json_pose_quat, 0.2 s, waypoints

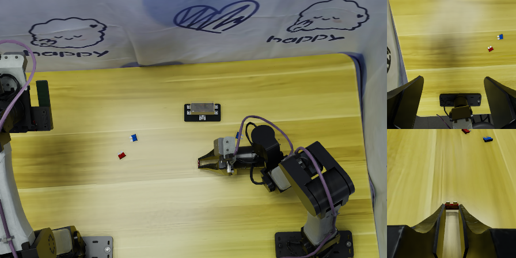R 218 -27 30, -1 98 -20, 100 1 -1, 18. L 277 351 303, 47 -2 -88, -1 -100 2, 87. Camera -21 2 1338, 25 -1 -97, -2 -100 0
{"right": {"position": [0.218, -0.027, 0.030], "rotation": [0.454, -0.545, -0.548, -0.443], "gripper": 0.018}, "left": {"position": [0.277, 0.351, 0.303], "rotation": [0.012, 0.970, -0.001, 0.245], "gripper": 0.087}}

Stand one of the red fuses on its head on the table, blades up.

{"right": {"position": [0.220, -0.026, 0.031], "rotation": [0.450, -0.544, -0.549, -0.448], "gripper": 0.000}}
